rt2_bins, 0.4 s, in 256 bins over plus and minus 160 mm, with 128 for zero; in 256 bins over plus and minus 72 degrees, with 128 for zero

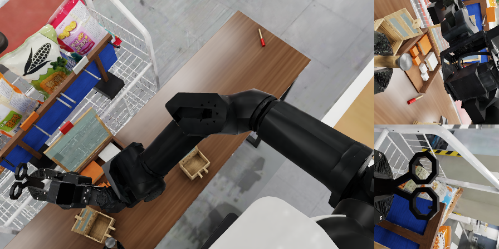R 607 149 154, 85 40 -33, 49 -84 22, 24. L 337 129 134, 70 -57 -44, -63 -78 0, 18. Camera 169 43 1054, 24 -29 -93, -76 -65 0

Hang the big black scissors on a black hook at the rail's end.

0 136 128 128 128 128 128 255 128 128 128 128 128 128 255
